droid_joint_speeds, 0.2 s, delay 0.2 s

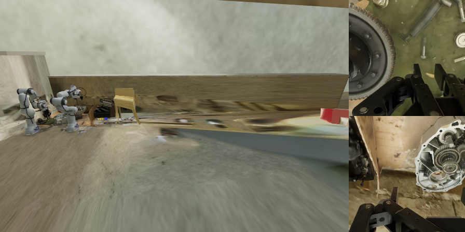R joints -3 -63 -8 -160 -4 127 -8, 352 -363 418, 51 -1 -86, 1 100 -1, 88. L joints -29 3 25 -152 -4 155 127, 425 276 85, 0 0 -100, 77 -63 0, 26. Camera -2819 -1555 1229, 92 -17 -36, -19 -98 0

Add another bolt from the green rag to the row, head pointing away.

[0.00, 0.00, 0.00, 0.00, 0.00, 0.00, 0.00, 0.00, 0.00, 0.00, 0.00, 0.00, 0.00, 0.00, 0.00, 0.70]
